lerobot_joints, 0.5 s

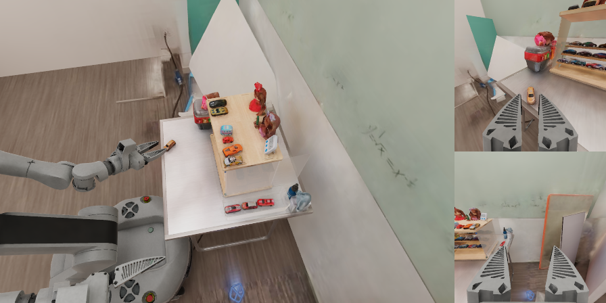R joints -127 4 9 -162 5 -17 5, 338 -274 313, 93 -4 -37, -3 -100 1, 119. L joints 98 -4 13 -107 -8 -10 43, 308 310 48, 70 54 -47, 61 -79 0, 46. Camera 482 -331 963, 11 52 -85, 98 -21 0
{"right_j1.pos": -127.4, "right_j2.pos": 4.1, "right_j3.pos": 8.7, "right_j4.pos": -162.4, "right_j5.pos": 5.1, "right_j6.pos": -16.7, "right_j7.pos": 5.1, "right_grip.pos": 99, "left_j1.pos": 98.1, "left_j2.pos": -3.8, "left_j3.pos": 12.9, "left_j4.pos": -107.0, "left_j5.pos": -7.9, "left_j6.pos": -9.8, "left_j7.pos": 43.3, "left_grip.pos": 38}

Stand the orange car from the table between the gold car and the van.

{"right_j1.pos": -127.4, "right_j2.pos": 4.1, "right_j3.pos": 8.7, "right_j4.pos": -162.4, "right_j5.pos": 5.1, "right_j6.pos": -16.7, "right_j7.pos": 5.1, "right_grip.pos": 99, "left_j1.pos": 91.7, "left_j2.pos": -4.8, "left_j3.pos": 10.7, "left_j4.pos": -98.9, "left_j5.pos": -9.6, "left_j6.pos": -12.0, "left_j7.pos": 42.7, "left_grip.pos": 40}
